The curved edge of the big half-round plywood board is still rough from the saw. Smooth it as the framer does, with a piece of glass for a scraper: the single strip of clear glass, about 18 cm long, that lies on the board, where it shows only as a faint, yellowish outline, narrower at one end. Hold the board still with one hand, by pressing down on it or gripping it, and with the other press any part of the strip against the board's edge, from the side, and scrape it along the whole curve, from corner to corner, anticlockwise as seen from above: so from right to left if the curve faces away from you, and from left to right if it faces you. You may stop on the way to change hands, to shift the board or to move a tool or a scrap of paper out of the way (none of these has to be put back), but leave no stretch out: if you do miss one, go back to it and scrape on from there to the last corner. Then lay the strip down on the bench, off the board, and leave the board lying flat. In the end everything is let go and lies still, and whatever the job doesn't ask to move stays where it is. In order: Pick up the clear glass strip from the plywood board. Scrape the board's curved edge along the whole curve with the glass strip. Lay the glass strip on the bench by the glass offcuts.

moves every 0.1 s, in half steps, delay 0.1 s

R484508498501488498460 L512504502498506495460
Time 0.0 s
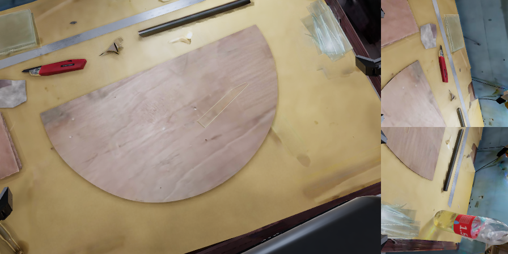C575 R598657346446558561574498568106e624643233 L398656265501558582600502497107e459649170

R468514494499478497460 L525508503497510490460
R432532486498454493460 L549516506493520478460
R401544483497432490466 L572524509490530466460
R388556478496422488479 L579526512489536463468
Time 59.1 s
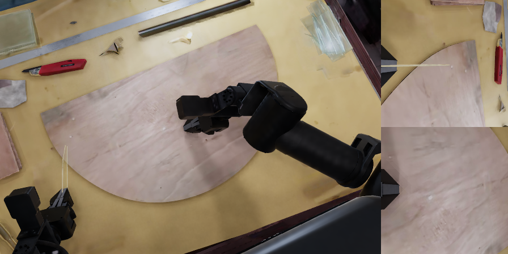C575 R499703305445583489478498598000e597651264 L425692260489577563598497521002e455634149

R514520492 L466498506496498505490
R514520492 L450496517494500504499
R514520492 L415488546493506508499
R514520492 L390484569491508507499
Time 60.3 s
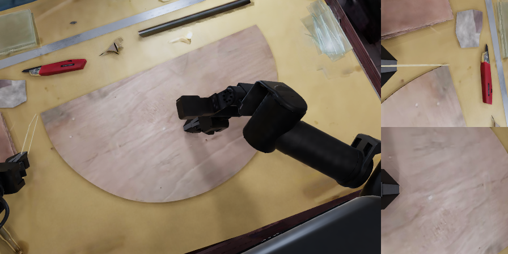C575 R499703305445583489478498598000e597651264 L398689282497583556600497509002e426631177

R514520492 L477494498500496506499
R514520492 L479494498500496504499
R514520492 L477494498500496506499
R514520492 L476494495500496506499
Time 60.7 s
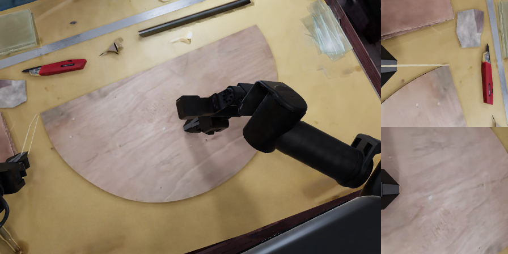C575 R499703305445583489478498598000e597651264 L398689282497583556600497509002e426632177

R514520492 L478494496500496506499
R514520492 L478496496500496506499
R514520492 L478496496500496506499
R514520492 L478496496500496506499
R514520492 L478496496498496506499
R514520492 L478496496498496506499e494496504
R514520492 L477492499495498507499e490494509
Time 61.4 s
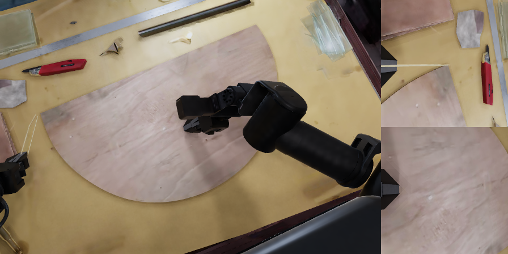C575 R499703305445583489478498598000e597651264 L398689281497583555600497509002e426632177

R514520492 L477492499495498507499e489492513
R514520492 L474490501497498507499e493494508
R514520492 L475494497498496506499
R514520492 L478496496500496506499
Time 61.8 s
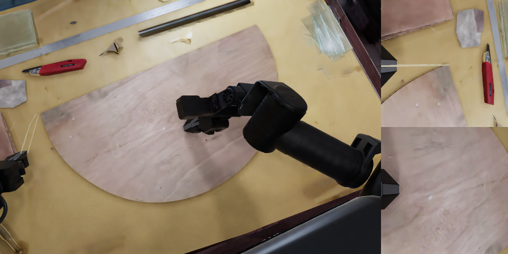C575 R499703305445583489478498598000e597651264 L398689282498584554600497509002e425631179

R514520492 L478496496500496506499
R514520492 L478496496498496506499
R514520492 L478496496498496506499
R514520492 L477494498500496506499
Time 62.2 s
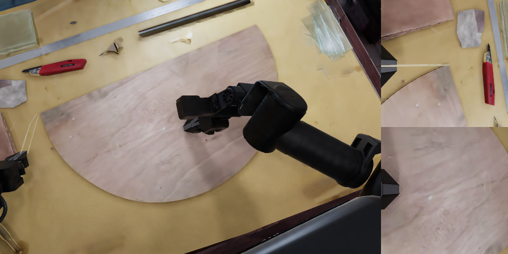C575 R499703305445583489478498598000e597651264 L398689282498584553600497509002e425631179

R514520492 L478496496500496506499
R514520492 L478496496500496506499
R514520492 L478496496500496506499
R514520492 L478496496500496506499
R514520492 L478496496500496506499
R514520492 L486496497
